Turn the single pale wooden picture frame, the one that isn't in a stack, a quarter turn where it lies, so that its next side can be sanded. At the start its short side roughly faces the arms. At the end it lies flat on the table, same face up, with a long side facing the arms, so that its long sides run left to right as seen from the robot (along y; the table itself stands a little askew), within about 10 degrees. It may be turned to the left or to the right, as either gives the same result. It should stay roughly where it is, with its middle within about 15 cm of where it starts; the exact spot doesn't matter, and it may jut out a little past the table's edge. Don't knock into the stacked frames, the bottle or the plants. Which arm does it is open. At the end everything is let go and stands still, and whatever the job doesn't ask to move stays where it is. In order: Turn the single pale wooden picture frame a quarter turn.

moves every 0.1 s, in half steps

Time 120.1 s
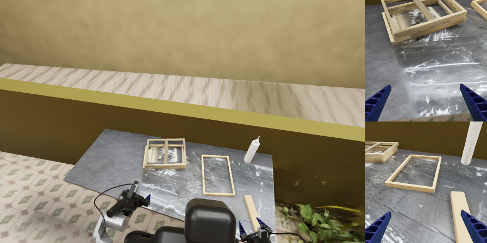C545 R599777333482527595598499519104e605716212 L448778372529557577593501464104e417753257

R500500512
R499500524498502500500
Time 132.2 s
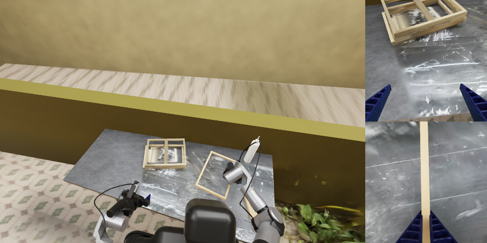C545 R595802405521588541589500454012e607740320 L448778372529557577593501464104e417753257

R486502472500522500490
R489502479500516500490
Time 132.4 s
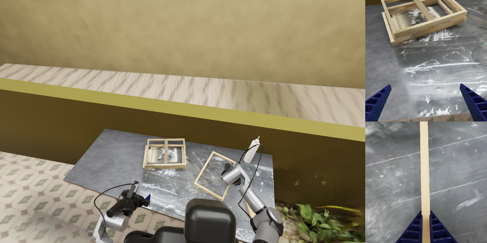C545 R593802402524588540585500447012e606741320 L448778372529557577593501464104e417753257

R489502479500516500490
R487502476500520500490
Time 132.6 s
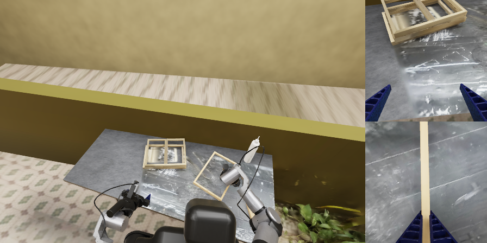C545 R592802400527588538581500442012e605742320 L448778372529557577593501464104e417753257

R482502474500522500490
R489502481500516500490
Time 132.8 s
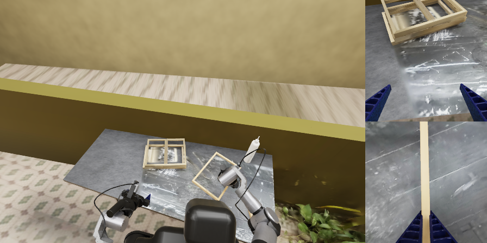C545 R591802398530588536577500436012e604743320 L448778372529557577593501464104e417753257

R487502482500516500490
R487502478500522498490e493494509
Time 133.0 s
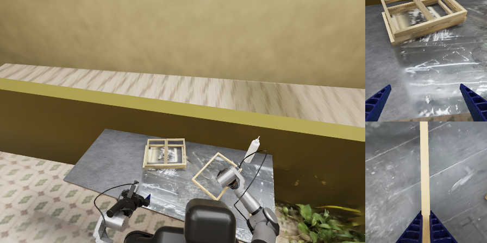C545 R590802396532589533572500430012e603743321 L448778372529557577593501464104e417753257

R478504475500522500490e489492512
R490498485500514498490
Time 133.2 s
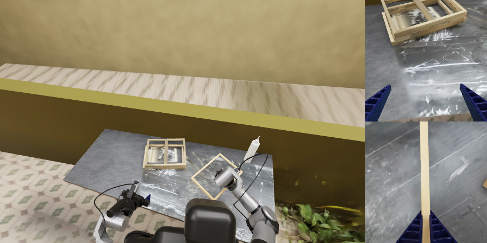C545 R588802393535589531566500425012e602743322 L448778372529557577593501464104e417753257

R488500486500516498490
R484500484500522500490
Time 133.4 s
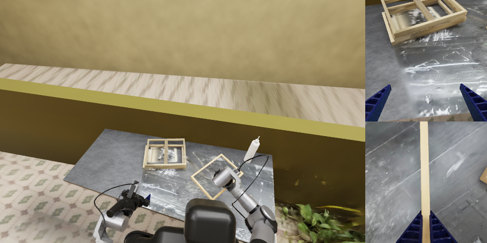C545 R587802392536588529562500422012e601743322 L448778372529557577593501464104e417753257

R479502479500524500490
R488498487500514498490e496486513
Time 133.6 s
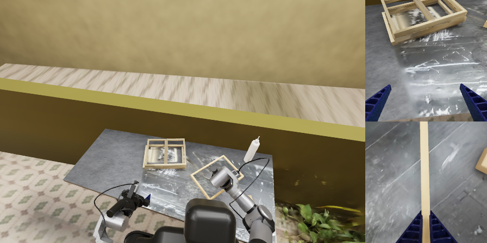C545 R584803390539589525555500416012e598743324 L448778372529557577593501464104e417753257

R485498490500514500490e496480517
R488498489502522498490
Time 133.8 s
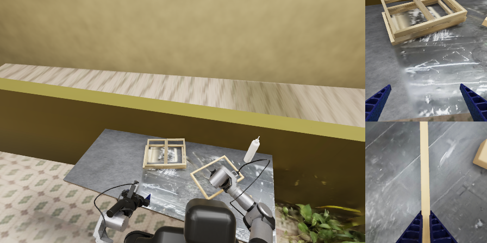C545 R583802389540589523549500413012e598742325 L448778372529557577593501464104e417753257

R479502483500524498490
R477502483500526498490
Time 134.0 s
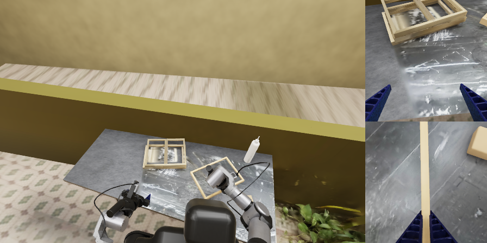C545 R581802387542589520543500410012e595742326 L448778372529557577593501464104e417753257

R478500485500528500490e479482521
R478498487500526500490e487470524
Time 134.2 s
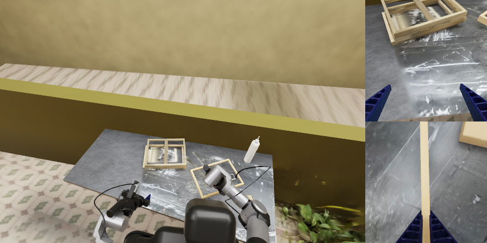C545 R578803385543589514531500405012e592740328 L448778372529557577593501464104e417753257

R483498492502524498490
R479502491500526498490
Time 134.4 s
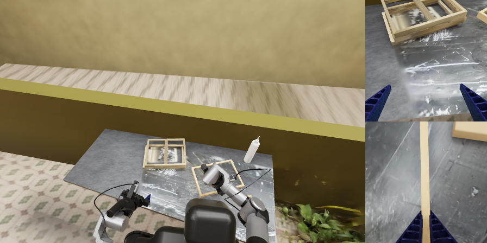C545 R576803384545589510522500402012e590738330 L448778372529557577593501464104e417753257

R476504489498524498490
R483504496500522498490
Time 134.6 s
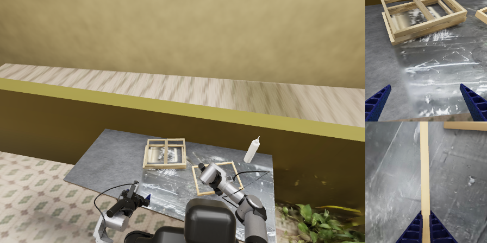C545 R573803383546589506513500401012e587736332 L448778372529557577593501464104e417753257

R485508496500522498490
R483510496500520498490e478482513
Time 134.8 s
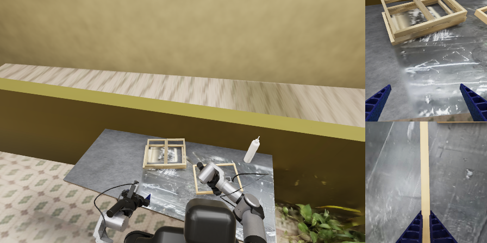C545 R571804382546589502505500400012e584735333 L448778372529557577593501464104e417753257

R485508496500518500490e482478515
R496502501502508498490
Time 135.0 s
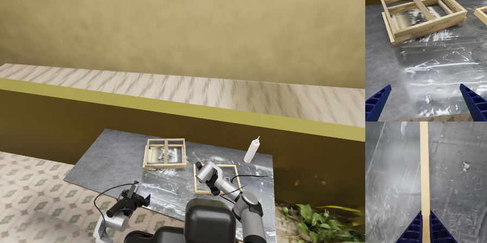C545 R570804382546589500500500400012e582733334 L448778372529557577593501464104e417753257

R496506501500506498490
R492510501500508500490
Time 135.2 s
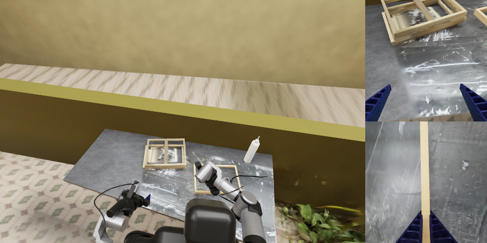C545 R569805382546589498498499400012e581733335 L448778372529557577593501464104e417753257

R492512501502510500490e489482510
R494510501502510500490e491478509
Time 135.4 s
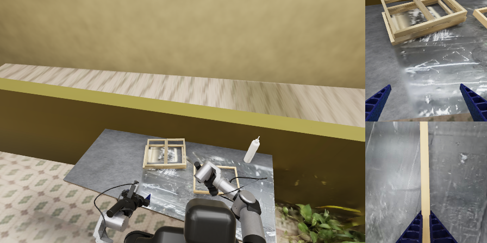C545 R568807381545589497494499400012e580732335 L448778372529557577593501464104e417753257

R503506506501506496490
R500506502500506498490
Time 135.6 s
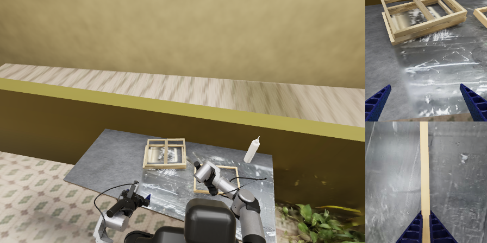C545 R568807382546589496492500400012e579731336 L448778372529557577593501464104e417753257

R498508500
R502508502
